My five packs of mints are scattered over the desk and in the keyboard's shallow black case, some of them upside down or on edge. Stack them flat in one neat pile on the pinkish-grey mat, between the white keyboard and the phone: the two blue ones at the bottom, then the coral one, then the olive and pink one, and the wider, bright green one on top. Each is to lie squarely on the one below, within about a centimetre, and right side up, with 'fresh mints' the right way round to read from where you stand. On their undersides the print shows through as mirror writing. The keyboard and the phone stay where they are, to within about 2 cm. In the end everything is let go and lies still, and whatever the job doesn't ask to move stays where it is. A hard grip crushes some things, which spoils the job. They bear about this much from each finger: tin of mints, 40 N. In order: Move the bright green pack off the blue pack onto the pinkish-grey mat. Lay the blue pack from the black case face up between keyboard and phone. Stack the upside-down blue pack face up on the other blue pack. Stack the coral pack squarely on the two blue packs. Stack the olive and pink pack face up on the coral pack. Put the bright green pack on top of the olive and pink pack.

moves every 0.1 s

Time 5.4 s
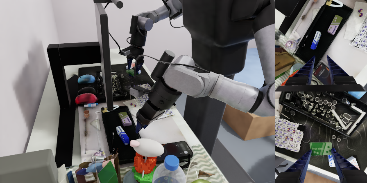C531 R492631524479596482437500577066e555543569 L499628392461590519567514573044e585569355

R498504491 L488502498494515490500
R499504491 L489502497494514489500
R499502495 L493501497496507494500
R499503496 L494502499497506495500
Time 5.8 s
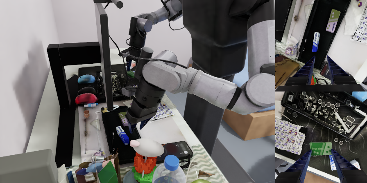C531 R491633521479596482436500577066e554546568 L496629391475595517580510560044e570566355

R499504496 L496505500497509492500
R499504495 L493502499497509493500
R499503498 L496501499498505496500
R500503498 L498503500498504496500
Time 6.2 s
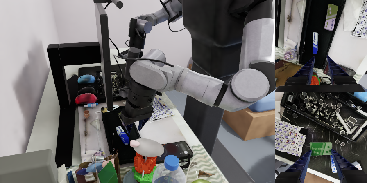C531 R491634519479596482436500577066e553548567 L494630391485598515586506551044e562564356

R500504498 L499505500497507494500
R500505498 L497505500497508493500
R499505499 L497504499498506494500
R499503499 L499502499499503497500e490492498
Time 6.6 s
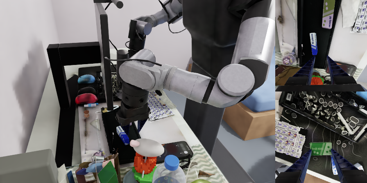C531 R490636518479596482436500577066e552549566 L493632391494599513591500542044e556562358

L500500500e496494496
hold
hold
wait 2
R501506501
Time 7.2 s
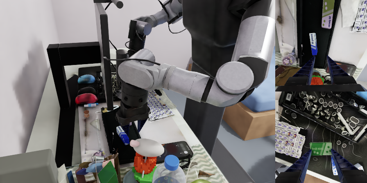C531 R490636518479596482436500577066e552549566 L493632391494599513591500542044e555561358

R501512501
R502514500
R501514500
R500508500500500500525
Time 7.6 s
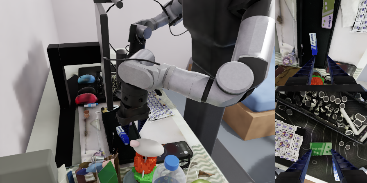C531 R491641519479596482436500577068e553552564 L493632391494599513591500542044e555561357

R500503500500500500525 Le499496497
R499500500500500500520 Le499496497
hold
hold
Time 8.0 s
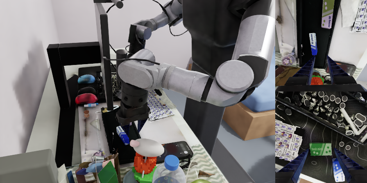C531 R490642519479596482436500577089e553552564 L493632391495599513591500542044e555560357

hold
hold
R501492501 L499500501501493505540
R502483501 L498500503502487510540
R504476498501504497471 L501500504504487511540
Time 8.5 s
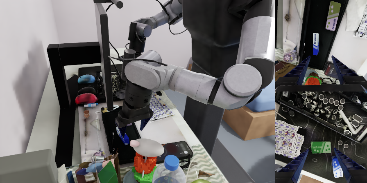C531 R492638519481597483437501578083e552550565 L492632391484598514585507553083e560562355

R508475494501508494471 L500499505504487511526
R507478488501509494484 L500499504503486510513
R509484486502509494500 L500499506504487510500
R511489483501509494500 L499499506504486511500
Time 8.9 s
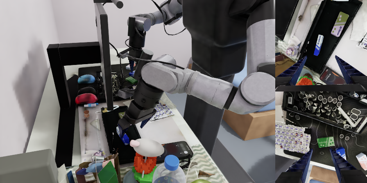C531 R496630515488598487449505586062e548551564 L491631392466593513569516570102e571566355

R512491483500509493500 L499499506505486511500
R511493483501509493500 L499498506505487510500
R510494483501509493500 L499498504504486510500
R512494482501508493500 L498499506505485510500
